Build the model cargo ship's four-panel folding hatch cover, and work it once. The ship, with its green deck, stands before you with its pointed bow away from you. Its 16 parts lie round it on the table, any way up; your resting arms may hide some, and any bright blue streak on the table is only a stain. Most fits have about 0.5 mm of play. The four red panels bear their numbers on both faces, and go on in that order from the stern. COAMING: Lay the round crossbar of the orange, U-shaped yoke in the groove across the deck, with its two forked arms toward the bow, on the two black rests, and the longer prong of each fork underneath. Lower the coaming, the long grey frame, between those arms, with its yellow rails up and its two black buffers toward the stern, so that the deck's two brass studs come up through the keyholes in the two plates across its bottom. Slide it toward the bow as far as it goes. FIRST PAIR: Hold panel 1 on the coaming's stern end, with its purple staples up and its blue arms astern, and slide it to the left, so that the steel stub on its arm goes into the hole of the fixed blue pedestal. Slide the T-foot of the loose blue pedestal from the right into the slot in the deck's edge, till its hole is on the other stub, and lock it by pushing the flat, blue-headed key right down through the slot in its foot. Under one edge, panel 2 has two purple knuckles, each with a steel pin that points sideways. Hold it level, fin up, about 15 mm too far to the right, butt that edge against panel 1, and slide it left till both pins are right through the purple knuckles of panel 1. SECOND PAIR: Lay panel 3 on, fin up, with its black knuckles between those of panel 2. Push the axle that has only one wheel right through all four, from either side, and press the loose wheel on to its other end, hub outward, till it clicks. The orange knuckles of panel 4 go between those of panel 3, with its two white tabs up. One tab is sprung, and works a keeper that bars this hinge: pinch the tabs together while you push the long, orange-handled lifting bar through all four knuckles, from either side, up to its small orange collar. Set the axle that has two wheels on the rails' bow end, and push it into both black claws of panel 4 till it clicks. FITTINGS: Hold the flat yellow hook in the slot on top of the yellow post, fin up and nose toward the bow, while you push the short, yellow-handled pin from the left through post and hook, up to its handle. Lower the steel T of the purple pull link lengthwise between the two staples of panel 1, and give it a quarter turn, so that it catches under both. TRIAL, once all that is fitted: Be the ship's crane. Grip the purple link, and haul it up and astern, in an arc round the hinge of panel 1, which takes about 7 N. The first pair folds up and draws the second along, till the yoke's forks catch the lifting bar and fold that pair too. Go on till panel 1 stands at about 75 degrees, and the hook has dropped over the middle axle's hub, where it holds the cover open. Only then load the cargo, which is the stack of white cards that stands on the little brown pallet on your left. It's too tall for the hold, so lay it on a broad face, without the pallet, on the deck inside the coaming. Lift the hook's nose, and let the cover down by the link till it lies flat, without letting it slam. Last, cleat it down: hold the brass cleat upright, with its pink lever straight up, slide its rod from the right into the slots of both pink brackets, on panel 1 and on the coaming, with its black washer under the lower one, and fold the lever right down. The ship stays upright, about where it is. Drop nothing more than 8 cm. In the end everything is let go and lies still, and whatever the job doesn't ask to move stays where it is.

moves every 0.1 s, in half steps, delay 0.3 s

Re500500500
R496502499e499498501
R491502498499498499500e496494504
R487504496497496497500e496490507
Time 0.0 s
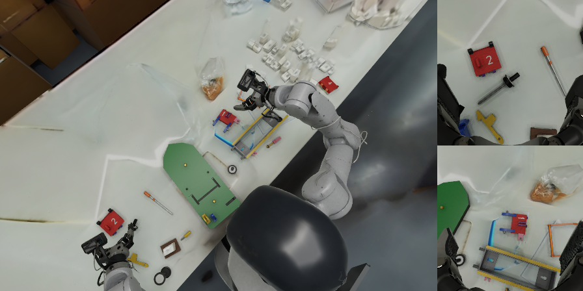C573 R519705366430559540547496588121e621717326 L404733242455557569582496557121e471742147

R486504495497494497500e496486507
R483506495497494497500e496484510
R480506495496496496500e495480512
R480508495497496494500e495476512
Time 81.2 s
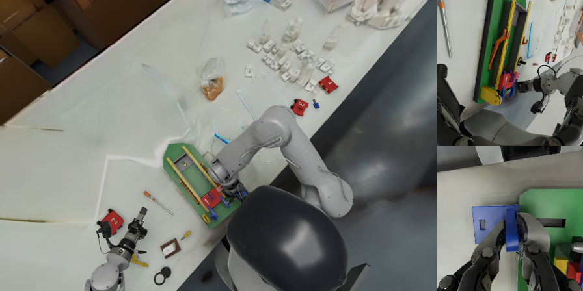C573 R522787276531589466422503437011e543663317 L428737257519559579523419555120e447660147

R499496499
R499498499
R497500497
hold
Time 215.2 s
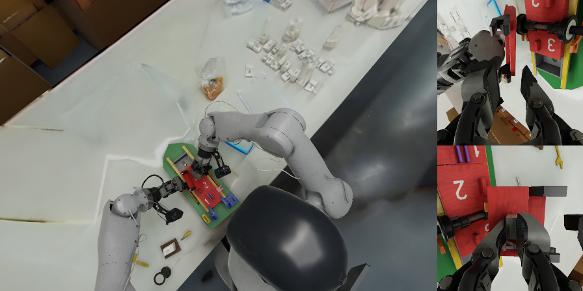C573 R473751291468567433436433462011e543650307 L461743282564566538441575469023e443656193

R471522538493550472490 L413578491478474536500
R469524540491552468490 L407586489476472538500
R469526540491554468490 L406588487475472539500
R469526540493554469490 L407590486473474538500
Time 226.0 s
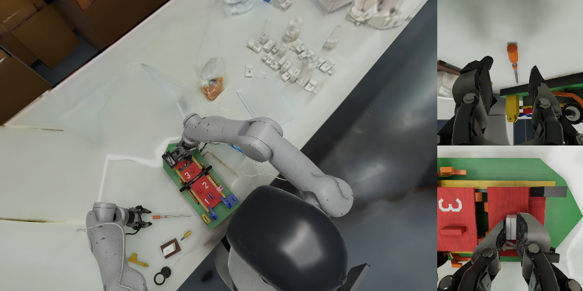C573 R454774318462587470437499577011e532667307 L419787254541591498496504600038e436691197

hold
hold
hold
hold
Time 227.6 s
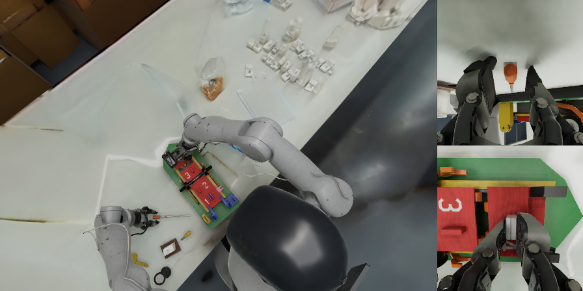C573 R454774318462587470437499577011e532667307 L424797254545589501491503600031e437696198

L499502499499500501469
L499500499499500501482
L500500500500500500487
L500500500500500500487
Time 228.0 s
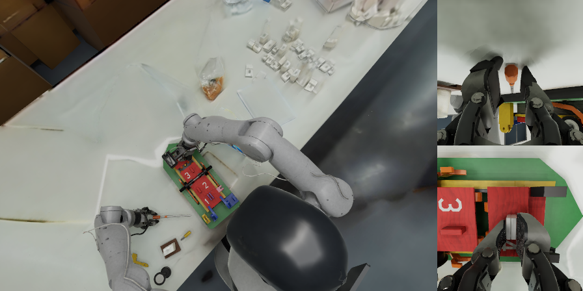C573 R454774318462587470437499577011e532667307 L424797254545589501491503600016e437696198

L499500499500500500487
hold
L500502497
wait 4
L500484500
L500466500
L488450516510488504490
L479444526520476508490
L469446540532464510490
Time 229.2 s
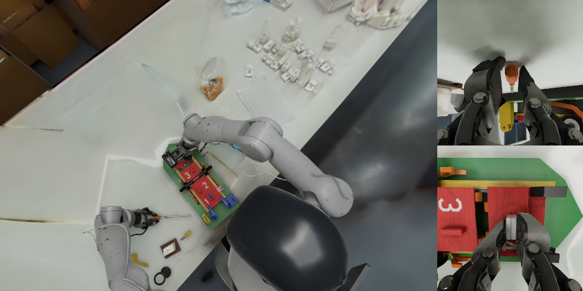C573 R454774318462587470437499577011e532667307 L425795254545589501491504600014e437695196

L467450551539456511490e492474408
L466454552542452511490e497482411
L465456547540452512490
L474462544536456511490
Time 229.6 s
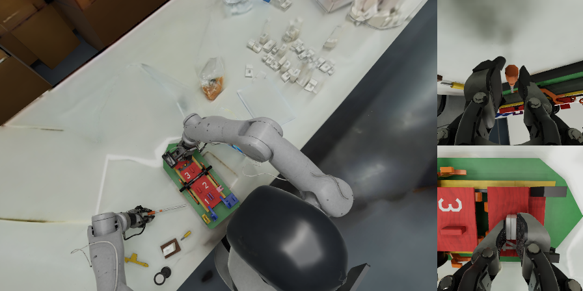C573 R454774318462587470437499577011e532667307 L418785261536590525471486595014e434690183

L483468542533462508490
L514494535519478503490
L541520524507492501490
L545524519
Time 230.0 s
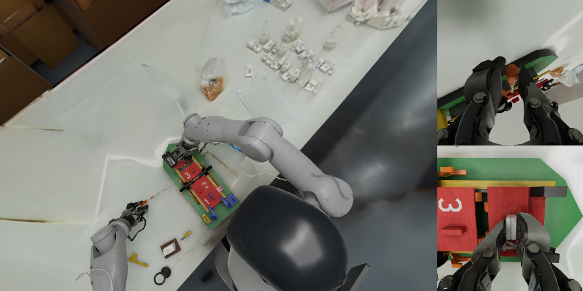C573 R454774318462587470437499577011e532667307 L410776270514580558445458572014e435689168

L536520514
L516508509
L507502504
hold
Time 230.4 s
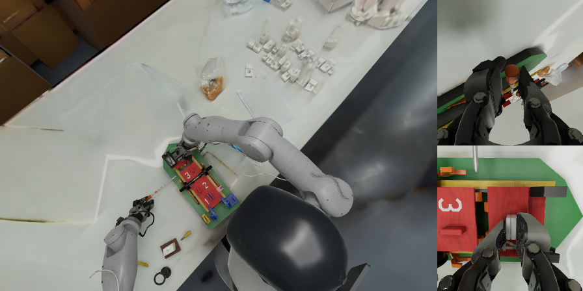C573 R454774318462587470437499577011e532667307 L415779275508577564441452565014e435691166

hold
R501504499
R501510499
R503510497
R503510497499500499490
R503510497e508510515
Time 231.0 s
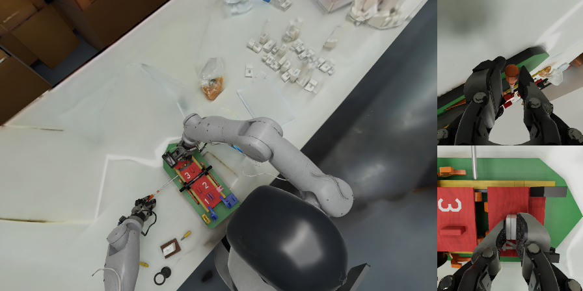C573 R454775318462587470437499577011e532667307 L417779275508577564441453565014e435692166

R503508497e511508518
R500502494
R503500494
R505502494
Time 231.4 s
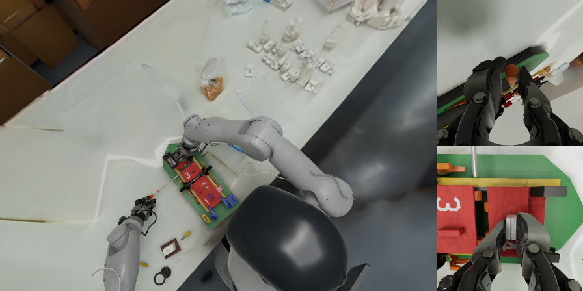C573 R455777318463588470436500577011e532668308 L417779275508577564441453565014e435692166

R504500493
R505500491
R507500490
R507500490
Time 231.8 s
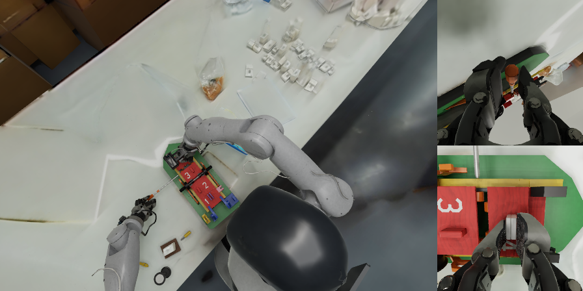C573 R456777317462588470437500578011e533668310 L417779276508577564441452565014e435692166

R507500490e510496509
R507500490e510496512
R507500490
R505502494
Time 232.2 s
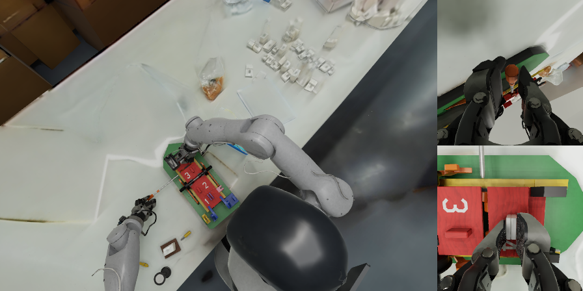C573 R457777316462588470437500577011e534667309 L417779276508577564441452565014e435692166

R503500497
hold
hold
L504500504
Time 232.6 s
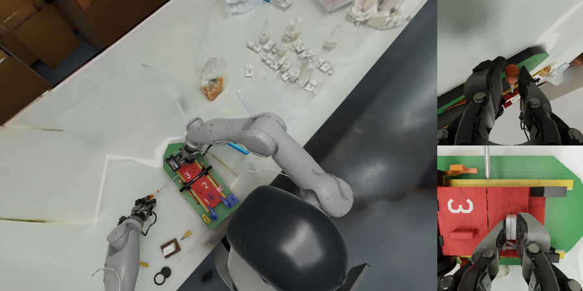C573 R457777315462587470437500578011e535666311 L417779276508577564441452565014e435692166

L507498507499500499490
L509498508
L508498510
L508496510499500499490
L509496508
L507496507
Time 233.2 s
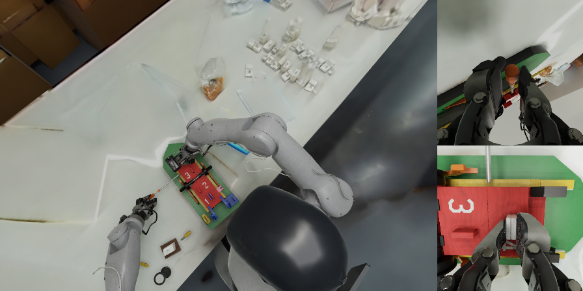C573 R458777314462587469437500577011e535666311 L418779277509577563441453566014e435692167

L506498505
L503498506
L503498506
L504498504
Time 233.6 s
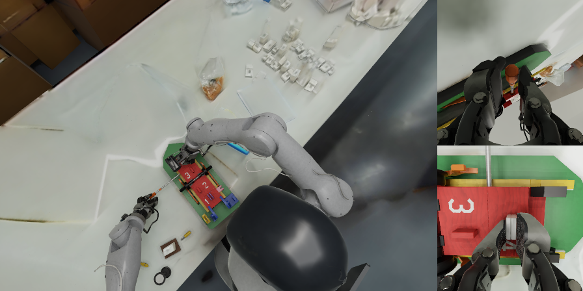C573 R458777314462588469437500577011e535666311 L419779278509578562440454566014e435692168

L504498504
L504500504
L504500504
L507500507
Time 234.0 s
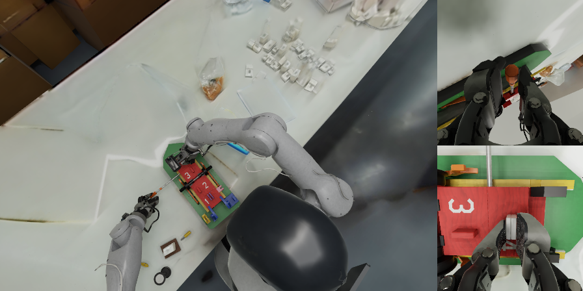C573 R458777314462588469437500577011e535666311 L420779278509578562440454566014e435692168

L509500508
L510498509
L512498508
L512498508
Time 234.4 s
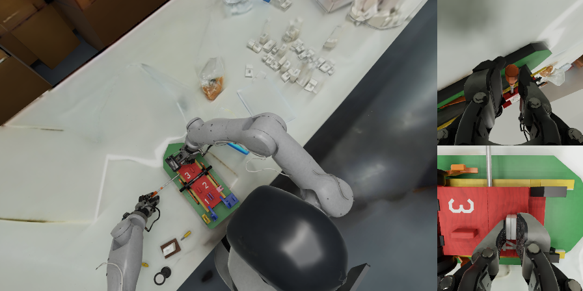C573 R458777314463588469437500577011e535666311 L421779279509578562440454566014e435692169

L512500508
L510500509
L512500511
L510498509
